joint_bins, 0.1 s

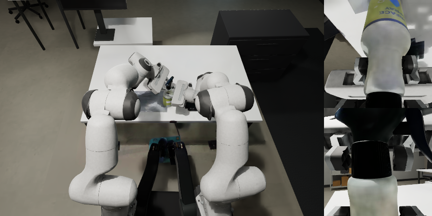R joints 8 40 -7 -111 110 96 -107, 625 -50 150, 31 95 0, 95 -31 0, 43. L joints -7 39 -7 -87 -49 107 -12, 623 -38 202, -30 -73 -62, 93 -38 -1, 42. Camera -161 41 1122, 56 -3 -83, -5 -100 1

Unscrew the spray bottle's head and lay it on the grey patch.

128 128 128 128 128 128 128 0 128 128 128 128 128 128 128 139
